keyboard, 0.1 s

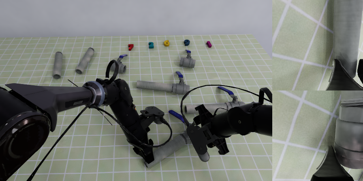R 189 527 244, -19 92 33, -40 -38 83, 43. L 22 518 167, 38 80 -46, 35 -58 -73, 26. Camera 551, -2 78 62, 100 2 0

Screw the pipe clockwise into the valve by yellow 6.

R> a1 r1 w2 i1 j1 x12 L> d3 r2 i7 q1 j3 x3
